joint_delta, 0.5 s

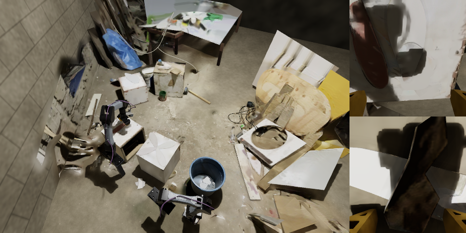R joints -61 182 63 31 0 -67, 113 -482 14, 2 -4 -100, 10 -99 4, 60. L joints 30 116 84 -65 -4 33, 293 465 430, -13 0 -99, -5 -100 1, 78. Camera -231 -598 1770, 51 41 -76, 63 -77 0

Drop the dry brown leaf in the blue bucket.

R499501494503505498483 L500500500500500500501
